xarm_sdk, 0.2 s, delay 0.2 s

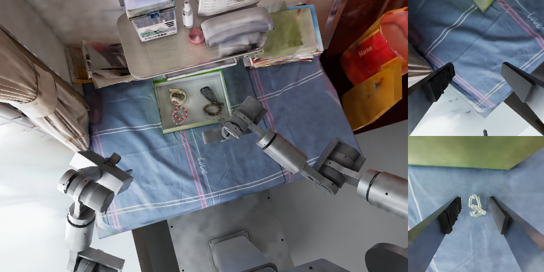R 442 -77 29, 18 0 -98, -4 -100 0, 42. L 403 303 172, 17 -20 -97, -74 -67 0, 70. Camera 225 65 1198, 19 -6 -98, -27 -96 0
right.set_servo_cartesian([441.6, -76.9, 29.3, -179.9, -10.1, -2.1])
right.set_gripper_position(373)
left.set_servo_cartesian([402.9, 302.7, 172.3, 179.8, -15.1, -47.9])
left.set_gripper_position(620)

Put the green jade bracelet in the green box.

right.set_servo_cartesian([442.3, -76.9, 17.3, -180.0, -10.1, -2.0])
right.set_gripper_position(362)
left.set_servo_cartesian([402.9, 302.5, 172.3, 179.7, -15.2, -47.8])
left.set_gripper_position(616)
